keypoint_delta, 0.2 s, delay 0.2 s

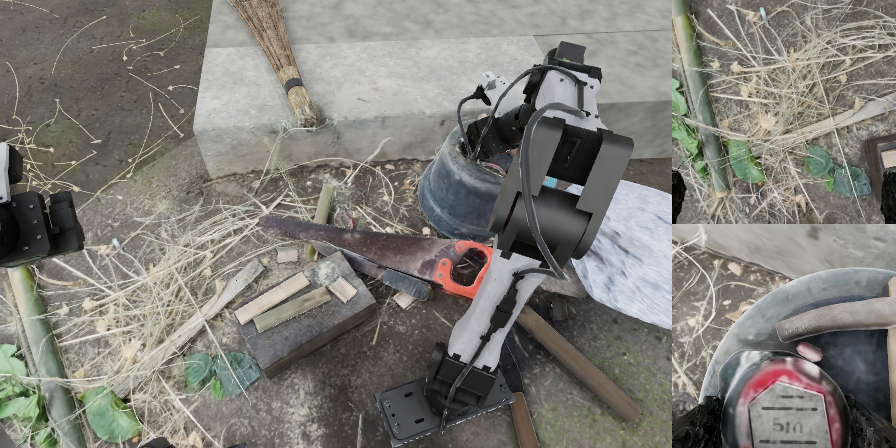R 270 601 590, -30 84 45, 89 8 45, 59. L -352 439 268, -15 90 42, 94 0 33, 94. Camera 795, 0 83 56, 100 0 0

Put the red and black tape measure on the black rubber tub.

R499497500488500495513500508 L500500500
